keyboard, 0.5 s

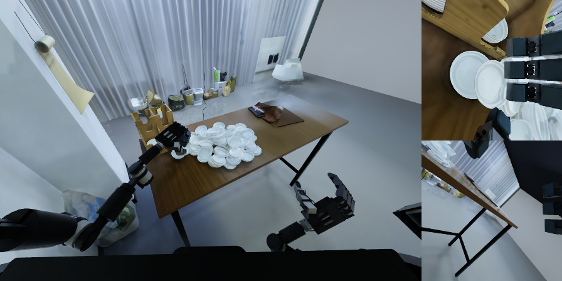R 458 596 356, -1 38 93, -100 0 -1, 114, tips -112 -40 144, -161 -173 131, -137 -196 131, -110 -215 123. L -152 608 615, 7 98 18, -3 -17 98, 21, tips -110 71 127, -96 96 124, -71 113 123, -49 132 115. Base. Camera 685, 0 67 74, 100 0 0

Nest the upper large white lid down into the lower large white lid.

L> d1 f12 s5 k2 e1 j3 x1
